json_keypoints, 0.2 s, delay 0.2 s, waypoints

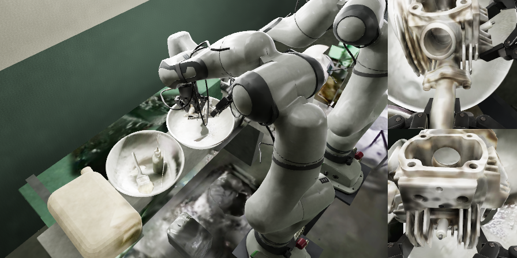R 485 -59 125, 25 69 -68, 25 -72 -64, 75. L 510 51 192, -21 -2 -98, -86 -47 20, 27. Camera -53 671 1070, 44 -48 -76, -74 -67 0
{"right": {"points": [454.5, -141.7, 206.4, 473.3, -24.5, 155.8, 496.8, -93.2, 94.6]}, "left": {"points": [535.3, 52.4, 309.6, 489.2, 39.6, 197.1, 529.9, 61.6, 187.8]}}

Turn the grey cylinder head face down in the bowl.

{"right": {"points": [462.6, -126.1, 183.5, 484.1, -37.4, 100.8, 505.6, -82.1, 76.8]}, "left": {"points": [485.9, 64.3, 274.9, 493.2, 51.0, 155.4, 511.4, 58.9, 157.3]}}
